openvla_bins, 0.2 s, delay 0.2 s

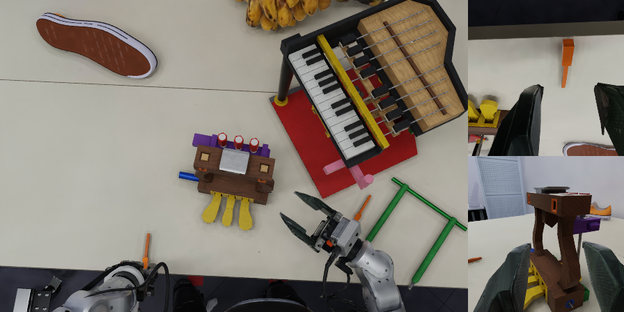R 102 88 816, -81 -59 1, 58 -78 25, 42. L -169 204 851, 4 -4 100, -100 -7 4, 39. Camera 933, 0 -31 -95

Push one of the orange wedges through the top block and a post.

128 128 128 128 128 128 132 128 129 128 128 128 128 124
